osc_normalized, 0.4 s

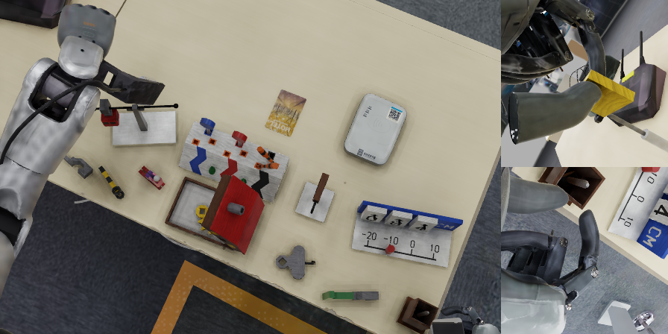R 343 -248 109, 9 76 -65, 98 4 18, 14, tips -39 153 33, -10 164 83, -19 121 31, -40 123 35, -59 115 34. L 470 464 181, -9 47 -88, -97 -26 -3, 6, tips 45 -121 78, 40 -139 115, 16 -111 61, -1 -116 67, -23 -112 66. Camera 140 -5 1228, 25 13 -96, 47 -88 0

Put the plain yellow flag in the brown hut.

[0.000, 0.000, 0.000, 0.000, 0.000, 0.000, 0.51, 0.000, 0.000, 0.000, 0.000, 0.000, 0.000, 0.000, 0.000, 0.000, 0.000, 0.000, 0.000, 0.000, 0.000, 0.000, -0.141, -0.226, 0.064, -0.032, -0.017, -0.421, 1.00, 0.000, 0.000, 0.000, 0.000, 0.000, 0.000, 0.000, 0.000, 0.000, 0.000, 0.000, 0.000, 0.000, 0.000, 0.000]
